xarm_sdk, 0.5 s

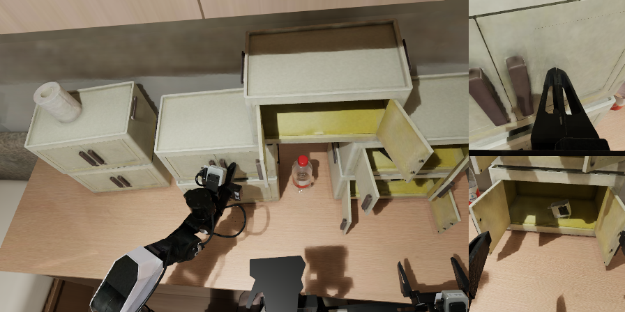R 131 -328 209, 100 1 -6, 1 -100 4, 111. L 398 110 296, 90 -38 -20, -39 -92 -1, 0. Camera 3 -5 1059, 49 12 -87, -3 -99 -16
right.set_servo_cartesian([130.9, -327.8, 209.2, 145.4, -86.0, 35.3])
right.set_gripper_position(850)
left.set_servo_cartesian([398.0, 109.9, 296.0, -177.1, -78.4, -26.0])
left.set_gripper_position(0)

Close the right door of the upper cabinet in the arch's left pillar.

right.set_gripper_position(823)
left.set_servo_cartesian([396.5, 107.9, 296.5, -177.5, -78.5, -26.1])
